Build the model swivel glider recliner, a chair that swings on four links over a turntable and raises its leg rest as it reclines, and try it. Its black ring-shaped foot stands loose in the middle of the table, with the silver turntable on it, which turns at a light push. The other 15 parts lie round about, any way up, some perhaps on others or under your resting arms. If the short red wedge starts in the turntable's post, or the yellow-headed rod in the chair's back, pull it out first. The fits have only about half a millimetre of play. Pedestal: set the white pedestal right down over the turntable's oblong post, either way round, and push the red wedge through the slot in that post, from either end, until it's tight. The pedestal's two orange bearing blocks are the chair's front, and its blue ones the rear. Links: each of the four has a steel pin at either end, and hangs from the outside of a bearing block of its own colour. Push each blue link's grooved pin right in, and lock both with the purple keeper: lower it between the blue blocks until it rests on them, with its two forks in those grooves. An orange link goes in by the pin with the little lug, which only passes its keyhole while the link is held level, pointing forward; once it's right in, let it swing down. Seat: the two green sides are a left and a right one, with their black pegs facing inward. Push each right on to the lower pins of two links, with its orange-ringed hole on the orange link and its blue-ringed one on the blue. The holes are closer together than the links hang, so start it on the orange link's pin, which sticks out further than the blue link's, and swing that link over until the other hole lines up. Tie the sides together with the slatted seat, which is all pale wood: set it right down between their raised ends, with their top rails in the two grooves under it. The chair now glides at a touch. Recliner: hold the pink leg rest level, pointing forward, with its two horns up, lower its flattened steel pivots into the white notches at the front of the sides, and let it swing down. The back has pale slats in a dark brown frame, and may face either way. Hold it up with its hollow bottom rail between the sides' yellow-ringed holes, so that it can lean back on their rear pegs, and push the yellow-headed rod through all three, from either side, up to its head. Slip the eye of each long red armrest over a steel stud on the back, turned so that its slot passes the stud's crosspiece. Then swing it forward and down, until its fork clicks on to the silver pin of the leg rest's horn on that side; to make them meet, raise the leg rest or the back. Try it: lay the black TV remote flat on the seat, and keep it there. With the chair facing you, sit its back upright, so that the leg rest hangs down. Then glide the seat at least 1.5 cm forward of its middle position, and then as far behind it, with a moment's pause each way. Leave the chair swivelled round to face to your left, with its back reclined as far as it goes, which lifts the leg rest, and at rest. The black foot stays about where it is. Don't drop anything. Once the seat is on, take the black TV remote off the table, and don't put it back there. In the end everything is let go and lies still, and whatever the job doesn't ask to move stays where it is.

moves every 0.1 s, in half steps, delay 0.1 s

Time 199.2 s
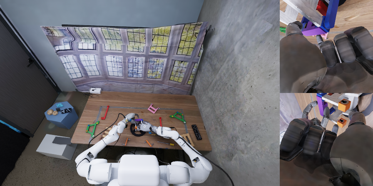C549 R509781378488588546581535453042e612741288 L494788405551586503491502600043e396749298

R546482499491510511500 L469454504505506505489
R546474489484508518500 L464450502507514509489
R549476496486510518500 L459444509509514509495
R559474495483512520500 L456446515515520512500
R564468487477514525500 L452452514516528514500
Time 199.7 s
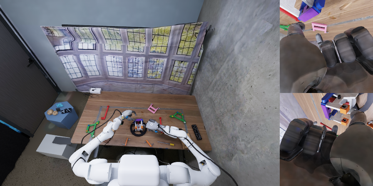C549 R519774376477591536571541443043e618733281 L487776405547588503503495600034e388740299

R572468490477516523500 L444460517518532516500
R568474490477516523500 L444464517520532517500
R559478491475516525500e499504460 L451474508520530517500
R557480493473518523500e495514461 L454482501520530518500
R549482496473518523500 L461492489520532518500
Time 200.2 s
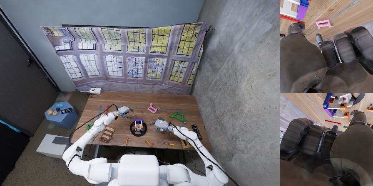C549 R532767373462590521555540427043e621727272 L478769406537593505530483594034e383731302

R543486497475518523500 L465498486518532516500
R534494498473520523500 L470506478518532516500
R529498497471520521500 L473508477518532516500
R524500499471520521500 L475510473518532516500
R520500498472520519500 L475510473518532516500
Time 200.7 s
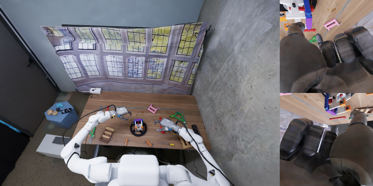C549 R541763373444583506532529410043e621727265 L470770399525596512561474575034e381725305

R518504498472520519500 L477512471518532516500
R514502498472518519500 L477514469518532514500
R514504500470518519500 L480516467518532514500
R512504499470520517500 L482518464518532516500
R510504499470520515500 L486518464518532516500
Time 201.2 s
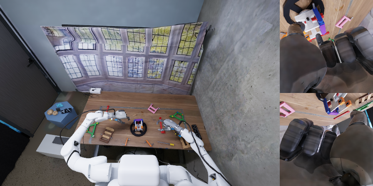C549 R545764373432573497512507401043e620727260 L465775390516596522583475549034e381723307

R508502499470518517500 L488518462518532514500
R508504501468518514500 L491520457518534514500
R508506501468518514500 L492522453518534514500
R504504500468518512500e497504488 L496534445518534514500e489484489
R504506502468518512500 L499540439518532514500e484480482
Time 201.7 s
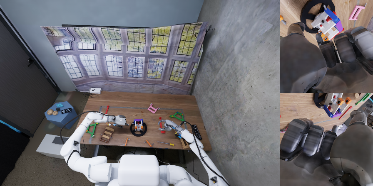C549 R547765373422561490497479402043e620726256 L462780379513593534596480519034e381722307

R502500502483510508500 L495530457511520511500
R502500502485508506500 L499532460507518509500
R502502502479512510500 L502542452511522511500
R502504502479512508500 L505544444511522511500
R500502504481510506500 L505546442509520509500
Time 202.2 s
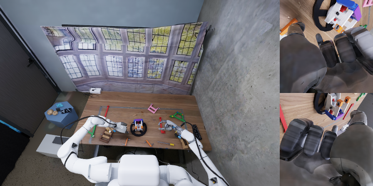C549 R547766374416552487489460409043e620726256 L462789368511590541599489498034e378720303

R500502504481508508500 L505550442509520509500
R499502506479508508500 L508554436511522511500
R499502506487506505500 L505538454505514507500
R499502506488506503500 L506544463503512504500
R498504504481508506500 L506558468507514507500
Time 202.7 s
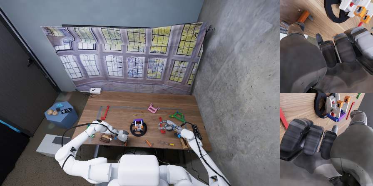C549 R547767375412546486486447416043e621725259 L463799357511588546599496484034e377720298

R498506504477510507500 L509570457507516507500
R498502504487506505500 L512544467504510502500
R495506505481506506500 L510538487
R491512507471512509500 L507542505
R488520513467514510500 L505532505
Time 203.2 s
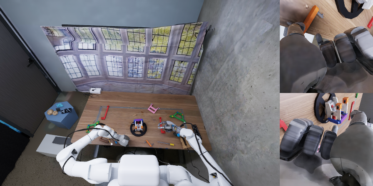C549 R546769375409537484484432429043e622724264 L464811352512586549597500476034e378724297

R484522514467512510500 L506510501e508520499
R478530517465510510500e495522562 L504500502e506516497
R471534521465510510500e486536567
R457534525466510514500
R455536527466508514500
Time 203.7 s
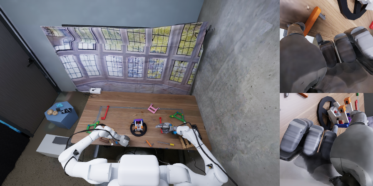C549 R541777378404523485485411456043e621728277 L465813353512586549597500476034e379727296

R449542526466506514500
R444544528466506514500
R459528519479504510500
R460528517479504508500
R455532519477506509500e472518553
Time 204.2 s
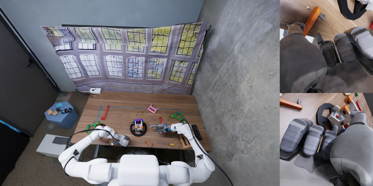C549 R530787383401509487493402483043e612738293 L465813353512586549597500477034e379728296

R452532516476504511500e476510550
R462524514485502504500
R463514508492502503500
R464506502494500503500
R472506501494500503500e498494518 Le504510497
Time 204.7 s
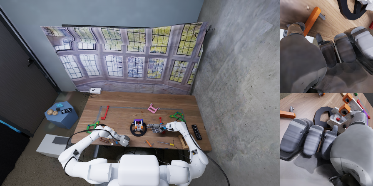C549 R521793385401503489498400496043e607742300 L465813353512586549597500477034e379728296

R477504503e504486517 Le504510497
R485508504498500500500
R486508500496500502500
R484504502
R482504502496502502500
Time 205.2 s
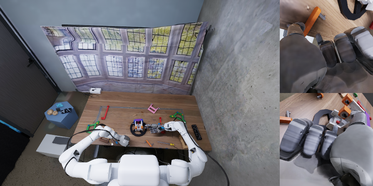C549 R516794385401500489500400499043e606741304 L465813353512586549597500477034e380729296

R484502502e503490510
R490500501e507488509
hold
hold
hold
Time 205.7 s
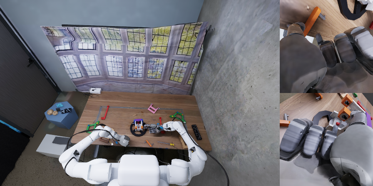C549 R514795385401500490500400501043e606740305 L465813353512586549597500477034e380729296

hold
L503510508
L504516517498500500500
L506514515
L506512515
L505512511
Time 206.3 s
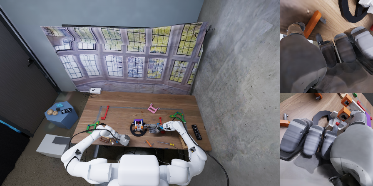C549 R514795386401500490500400501043e606740305 L465816355512587548597500477034e382732298

L503514510
L505512511
L505508507
L505508507
L503510508
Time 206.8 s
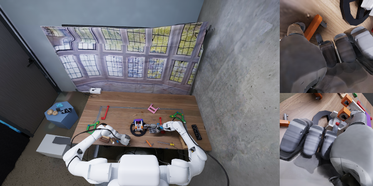C549 R514794386401500490500400501043e606740305 L466819357512587548597500477034e383733299

L501508506
hold
L502500500498500500466
L502500500498500500466
L502500502500500500492
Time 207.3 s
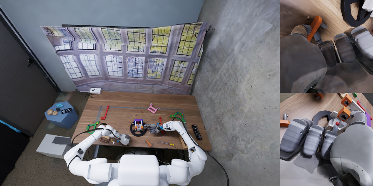C549 R514794386401500490500400501043e606740305 L466820358512587548597500477008e384734300

L500500500500500500495
L500500500500500500495
L500500500500500500495
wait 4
L500484500
L500470500
L498446502
L498430504
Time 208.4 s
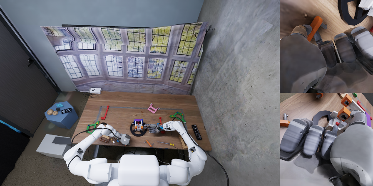C549 R514794386401500490500400501043e606740305 L466816357512587547597499477007e383733300

L497450506
L495480505e493482505
L496498502e496488503
hold
hold
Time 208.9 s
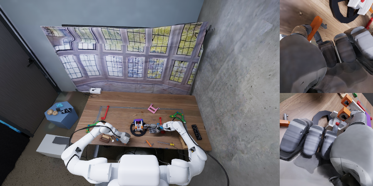C549 R514794386401500490500400501043e606740305 L466809358512587547597499477007e382729301

hold
hold
L513480526502488498495
L528460552503476494495
L535446565503472492495
L527448562501470494495e508502517
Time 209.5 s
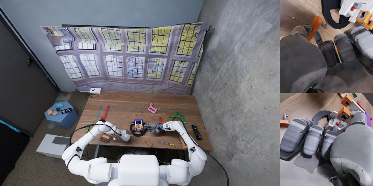C549 R514794386401500490500400501043e606740305 L469804364508586550599498487007e382730302

L522450555498468496495e504494519
L514452554496468498495
L514472534496482500495
L520486518500494498495
L521496507
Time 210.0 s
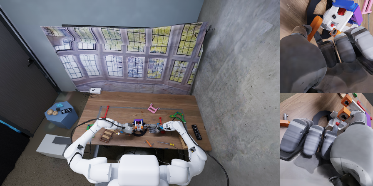C549 R514794386401500490500400501043e606740305 L473794375499587549600496509007e384731305

L520498502
L520498502e503494512
L520498502e501492512
L512498503
L506498503
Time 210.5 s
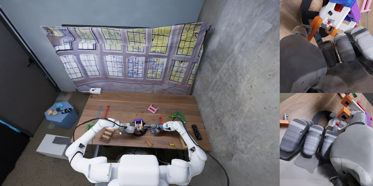C549 R514794386401500490500400501043e606740305 L477794376499587549599496509007e386731308

L504498500
L504500500
L504500500
hold
hold
hold
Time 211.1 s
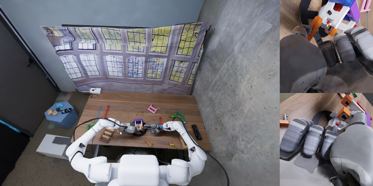C549 R514794386401500490500400501043e606740305 L478794376499587549599496509007e386731308

hold
R490500497 L504500502
R480500496 L508500503
R476500495 L510500503498500498495
R477500493 L508502503
R485502494500500500500 L506502503
R484500496e504494502
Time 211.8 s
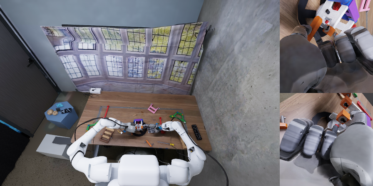C549 R510794385401500490500400500043e605741305 L480794377500587549599495509007e387732309

R482502496e502494504
R484502496
R490500497 Le494492497
R494498497 Le494492497
R498498500502498500460
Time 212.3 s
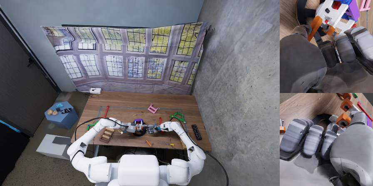C549 R508795385401501490499400500043e605741306 L480794377500588548599495509007e387732310

R498500500500500500460
R498500500500500500484
R498500500500500502484
R498500500500500502484
hold
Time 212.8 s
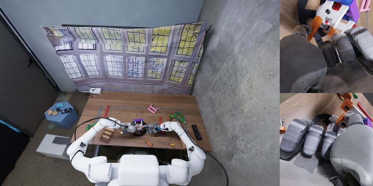C549 R508795385401501489499400500019e605741306 L480794377500587548599495509007e387732310

R498502500
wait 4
L502498498
L502498498502500500495
L504498500
L502500502
L504502502
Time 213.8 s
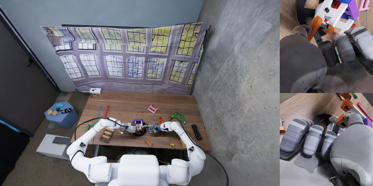C549 R508795385401500490500400500019e605741306 L481794376500587549599495509007e387731310

L506500501
L510500501
L512500501
L510500501
L506500501
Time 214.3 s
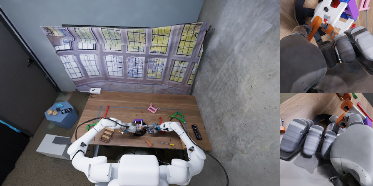C549 R508795385401500490500400500019e605741306 L482794377499587549599495509007e387732310

hold
hold
hold
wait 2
L508500501
L516500502
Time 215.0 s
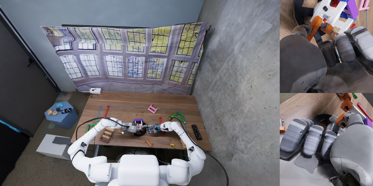C549 R508795385401500490500400500019e605741306 L483794377500587549599495509007e388732311

L518500502
L512500501
L512500501
L514500502
L516498502
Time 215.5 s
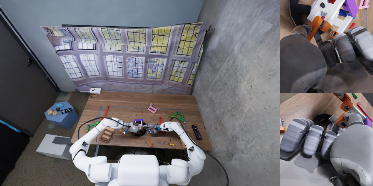C549 R508795385401500490500400500019e605741306 L486794377500587549599495509007e390734312

L514498502
L508498501
L504500500
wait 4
L502502500514502500495
L502506498528502501495
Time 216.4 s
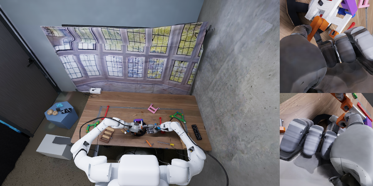C549 R508795385401500490500400500019e605741306 L488794378500585552600495508007e390735311

L502508496532500502495
R496502498 L501506494532500502495
R496502498 L500508496532500502495
R497502496 L501508494534500502495
R497502496 L501508494534500502495
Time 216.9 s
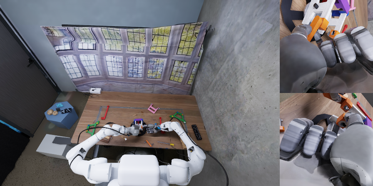C549 R508795385400500490500400500019e605741306 L488796378498566575600496507007e385736300

R497502496 L501508494532500502495
R497502496 L500508496532500502495
R497502496 L500508496532500504495
R497502496 L501504494518500502529
R497502496 L501502492506500501529
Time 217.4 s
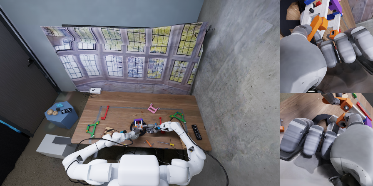C549 R508795385400500490500400500019e605741306 L488798379496545589600496506012e383737291

R498502496 L500500496502500500520
R498502496 L494504499
R498502496 L494504499
R498502496 L494504499
R498502496 L496502500
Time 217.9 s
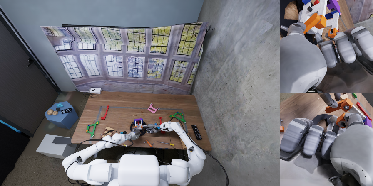C549 R508795385400500490500400500019e605741306 L488797378497544590600496506031e383737290

R498502496
R498502496
hold
hold
hold
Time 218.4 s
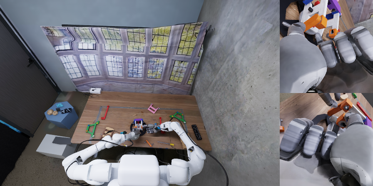C549 R508795385400500490500400500019e605741306 L488798378496544590600496506031e383737290

hold
hold
hold
hold
hold
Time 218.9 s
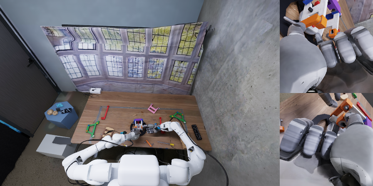C549 R508795385400500490500400500019e605741306 L488798378496544590600496506031e383737290

hold
hold
hold
hold
hold
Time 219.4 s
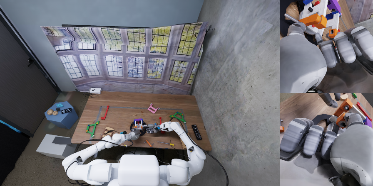C549 R508795385400500490500400500019e605741306 L488798378496544590600496506031e383737290

hold
hold
hold
hold
hold
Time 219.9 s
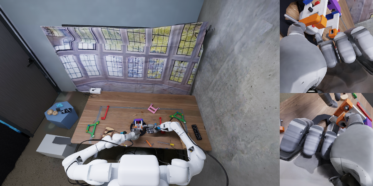C549 R508795385400500490500400500019e605741306 L488798378496544590600496506031e383737290

hold
hold
hold
hold
hold
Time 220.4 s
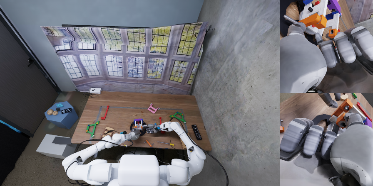C549 R507795385401500490500400500019e605741306 L488798378496544590600496506031e383737290

hold
R500500500500500500529
R500500500500500500529
R500500500500500498523
R504490515504502500505
R504488515
R505492513
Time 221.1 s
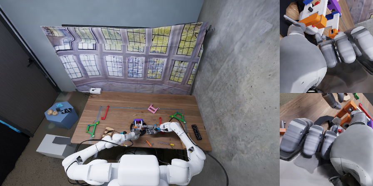C549 R507795384401500489500400501043e605741305 L488798378496544590600496506031e382736290

R503496506
R531492508 L500480482
R559486509 L500460464
R555492511 L502466468
R543484527507502495540 L512478469496496500500
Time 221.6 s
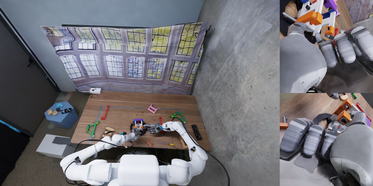C549 R513793385401500489500400500043e607739305 L488793374496544590600496506031e381735289

R535472540513500493540 L522480464494490497500
R542464553515500492531 L537472456493490495500
R535464559517502490513 L545492461491486495500
R531466564519502490506 L554510468491482495500
R526466566521502490500e503476523 L562518467489480495500
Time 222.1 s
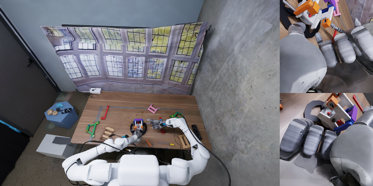C549 R522787396401508490493401489092e609734308 L493790367486549586598497517031e385740288

R515476546515502494500 L551510476491488493500
R513480542515500492500 L551510476491488493500
R518480552517500490500 L547520477488482497500
R518468567521500490500 L562524467487480494500
R511476546515500494500 L547514477491486493500
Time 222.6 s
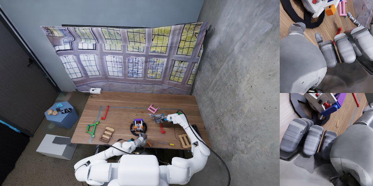C549 R528781410402517494485405473092e610730312 L503795361475556579594497533031e399755287

R509476543515500494500 L547514475491488493500
R512476552517500492500 L547518475490482497500
R515466564521500490500 L560522467487480494500
R509476543515500494500 L549514474491488493500
R505474541517500494500 L549516476491486495500
